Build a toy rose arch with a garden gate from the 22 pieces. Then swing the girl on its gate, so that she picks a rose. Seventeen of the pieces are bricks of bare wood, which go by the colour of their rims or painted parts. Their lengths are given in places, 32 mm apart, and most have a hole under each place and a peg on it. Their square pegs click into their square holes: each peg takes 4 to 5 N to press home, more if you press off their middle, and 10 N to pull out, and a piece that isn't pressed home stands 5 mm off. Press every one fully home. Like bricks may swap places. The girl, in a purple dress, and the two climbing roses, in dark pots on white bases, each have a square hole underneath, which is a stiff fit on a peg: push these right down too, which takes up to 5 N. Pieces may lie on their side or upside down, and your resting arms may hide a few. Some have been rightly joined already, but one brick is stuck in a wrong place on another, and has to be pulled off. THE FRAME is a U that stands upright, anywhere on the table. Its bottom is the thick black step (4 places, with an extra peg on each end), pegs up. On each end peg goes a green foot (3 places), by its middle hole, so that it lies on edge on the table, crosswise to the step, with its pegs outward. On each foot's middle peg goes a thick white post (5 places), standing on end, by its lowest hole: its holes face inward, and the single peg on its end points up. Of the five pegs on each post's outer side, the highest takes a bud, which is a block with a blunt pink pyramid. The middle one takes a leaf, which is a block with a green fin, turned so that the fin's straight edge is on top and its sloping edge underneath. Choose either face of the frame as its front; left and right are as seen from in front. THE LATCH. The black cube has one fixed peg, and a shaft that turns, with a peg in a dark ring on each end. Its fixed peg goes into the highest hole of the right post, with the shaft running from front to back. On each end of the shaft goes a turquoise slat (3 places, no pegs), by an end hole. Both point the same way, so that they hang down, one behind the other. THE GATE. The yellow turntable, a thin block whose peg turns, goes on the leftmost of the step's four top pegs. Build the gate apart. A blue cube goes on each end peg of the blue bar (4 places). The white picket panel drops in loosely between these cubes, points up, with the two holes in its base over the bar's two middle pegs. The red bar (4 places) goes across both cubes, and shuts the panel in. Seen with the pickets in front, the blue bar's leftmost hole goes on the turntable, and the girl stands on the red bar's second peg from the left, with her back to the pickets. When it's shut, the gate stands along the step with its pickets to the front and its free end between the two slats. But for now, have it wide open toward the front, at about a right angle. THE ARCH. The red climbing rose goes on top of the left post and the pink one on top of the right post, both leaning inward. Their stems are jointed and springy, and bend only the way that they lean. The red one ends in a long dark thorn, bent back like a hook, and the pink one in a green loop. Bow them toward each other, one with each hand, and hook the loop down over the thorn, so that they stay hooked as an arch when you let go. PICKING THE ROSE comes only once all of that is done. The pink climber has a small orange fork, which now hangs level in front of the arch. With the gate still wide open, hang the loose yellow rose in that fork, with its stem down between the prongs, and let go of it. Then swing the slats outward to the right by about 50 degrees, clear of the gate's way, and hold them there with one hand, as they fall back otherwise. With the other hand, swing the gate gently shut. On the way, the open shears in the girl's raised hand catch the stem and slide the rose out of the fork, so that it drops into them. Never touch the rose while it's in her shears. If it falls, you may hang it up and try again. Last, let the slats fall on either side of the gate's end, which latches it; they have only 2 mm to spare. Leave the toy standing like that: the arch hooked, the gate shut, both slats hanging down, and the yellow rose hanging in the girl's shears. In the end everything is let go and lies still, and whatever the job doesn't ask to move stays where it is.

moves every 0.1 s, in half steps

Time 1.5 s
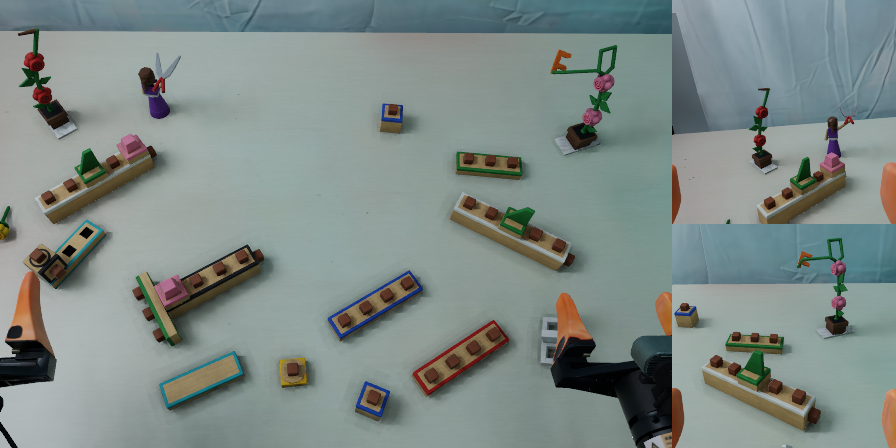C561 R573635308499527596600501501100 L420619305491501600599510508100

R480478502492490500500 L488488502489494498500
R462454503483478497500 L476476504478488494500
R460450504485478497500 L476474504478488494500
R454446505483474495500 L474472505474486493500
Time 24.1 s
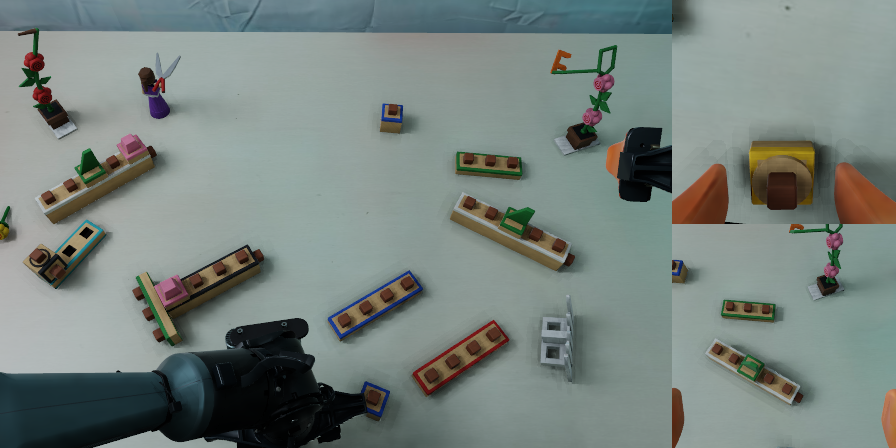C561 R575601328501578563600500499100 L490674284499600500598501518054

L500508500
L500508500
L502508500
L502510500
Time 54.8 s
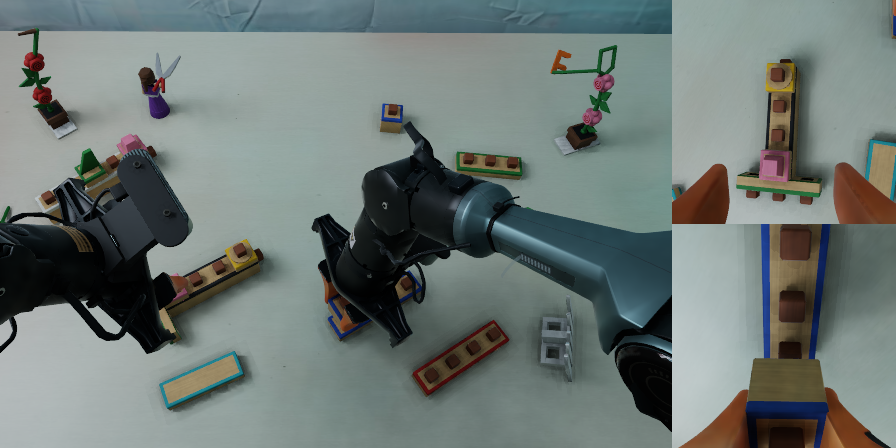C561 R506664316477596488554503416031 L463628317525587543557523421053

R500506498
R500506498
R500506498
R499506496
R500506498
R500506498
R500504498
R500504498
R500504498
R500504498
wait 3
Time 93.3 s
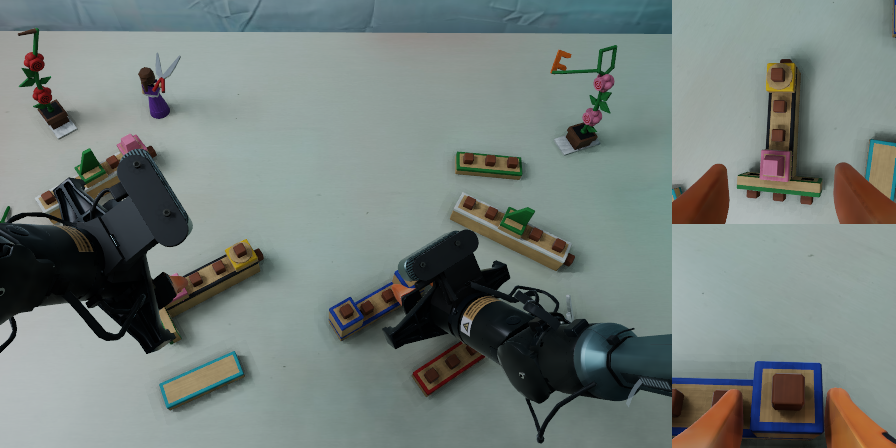C561 R527668326463572559584499554043 L463628317525587543557523421053

R499498496
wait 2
R509482484
R517468472
R528458464501500496500
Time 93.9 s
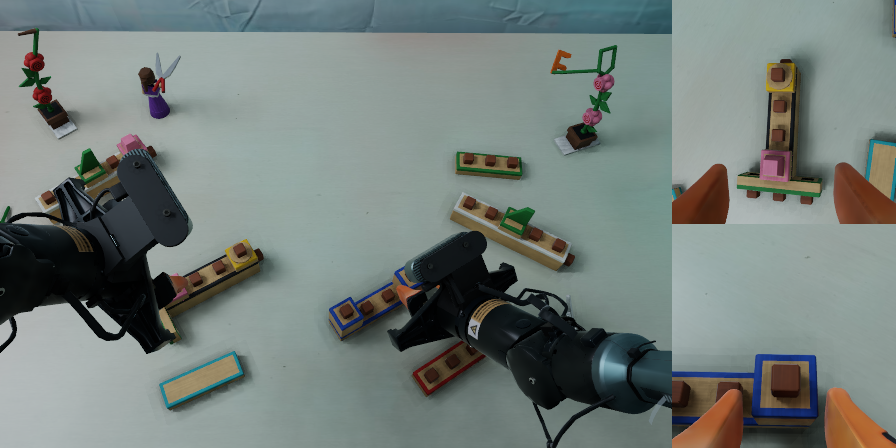C561 R529664324463572559585500553043 L463628317525587543557523421053

R533456461501500494500
R520468466496494489500
R507482470491486485500
R482490469487472484500
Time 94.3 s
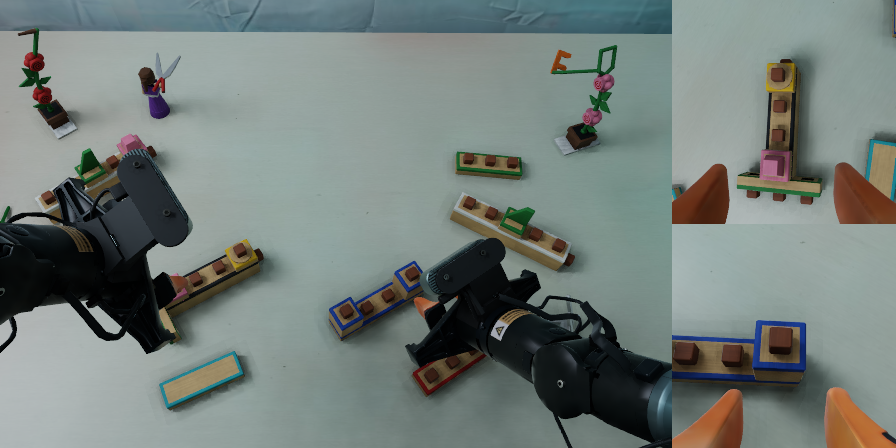C561 R532660318466576555582496557043 L463628317525587543557523421053

R460488471485462487500
R454486472486456488500
R458488473486456488500
R466492472485452485496
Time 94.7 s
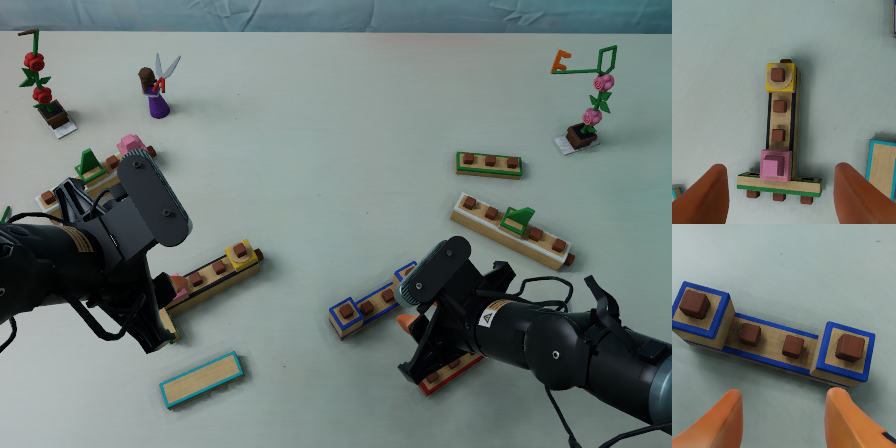C561 R526659313460582540566496575042 L463628317525587543557523421053

R472498473483456483500
R487504472482458479500
R499508474483458475500
R516512479482460471500
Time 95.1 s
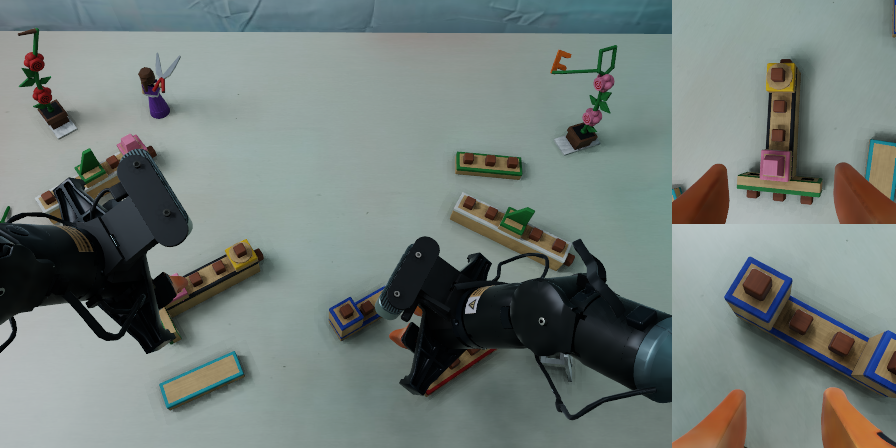C561 R523659308462590522548499588039 L463628317525587543557523421053

R527512481481462467500
R542512486481466463495
R553512490482470461495
R564510496482476457495
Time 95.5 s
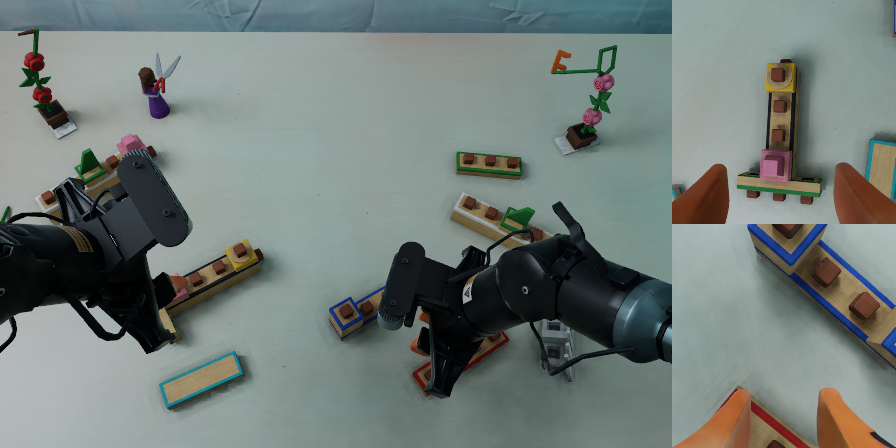C561 R530662306477597507530500595034 L463628317525587543557523421053

R573508500483480454500
R583502507485484452500
R587500510487488452500
R592494515488492449500
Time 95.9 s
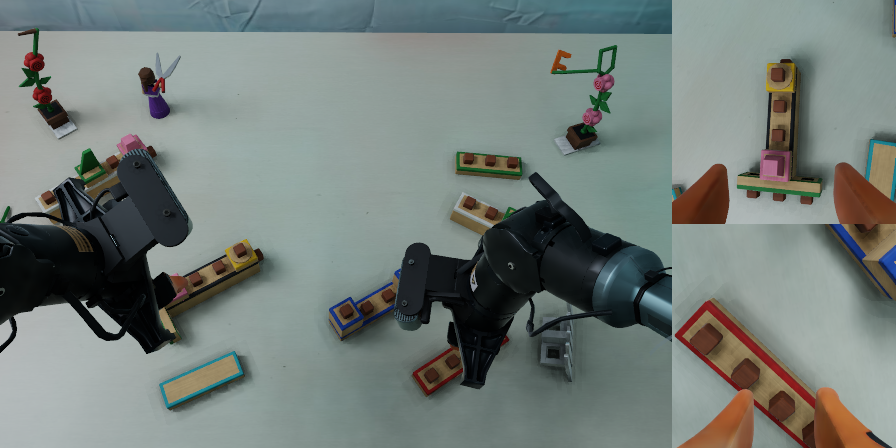C561 R542663307502600499521501598032 L463628317525587543557523421053

R597490516488494449500
R595486519491498451500
R587486516493500454500
R572486513495500462500
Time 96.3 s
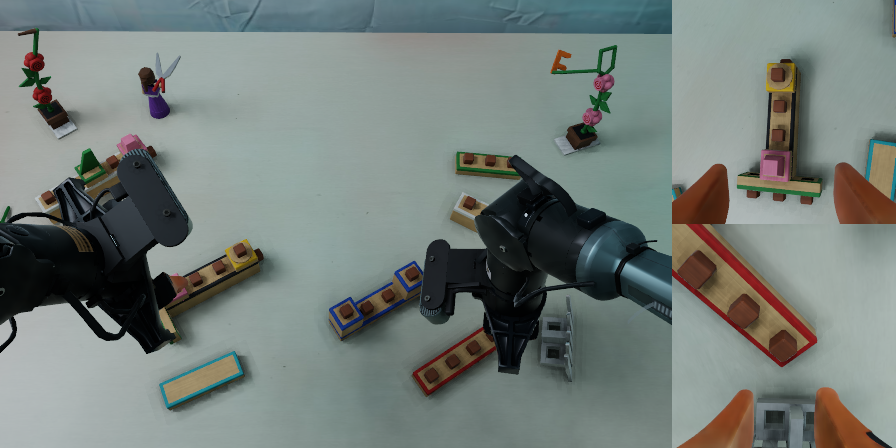C561 R556661309527596495519500598032 L463628317525587543557523421053

R560490507494502469500
R551494502495502474500
R543496500494502479500
R536498499495502483500
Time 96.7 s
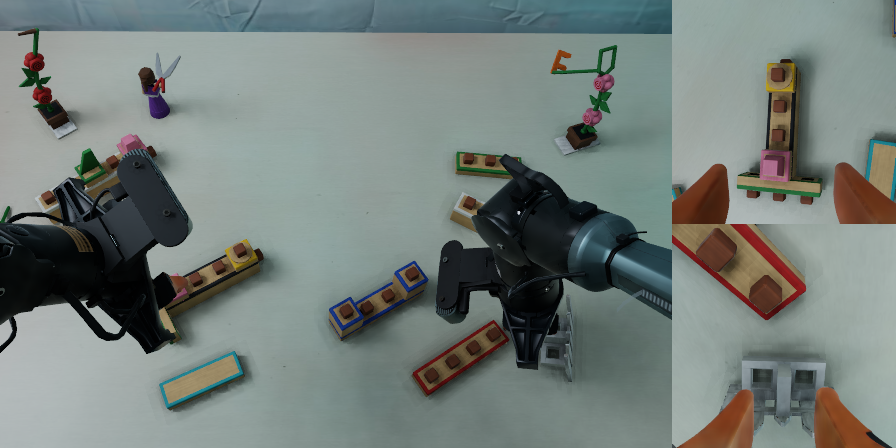C561 R563661310538592492519500598032 L463628317525587543557523421053

R528498499495502487500
R522502498498502490500
R520508496499502492500
R519512494497502494500
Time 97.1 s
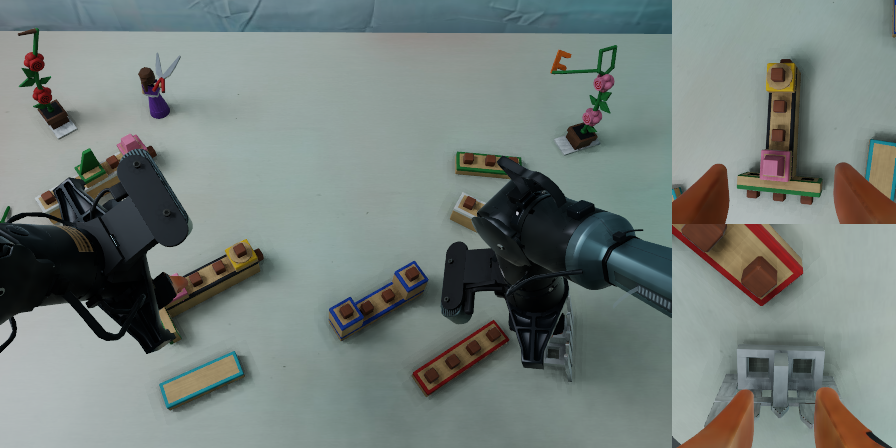C561 R565662310541591492519500598032 L463628317525587543557523421053

R518516497
R516514497
R512508498
R510504498
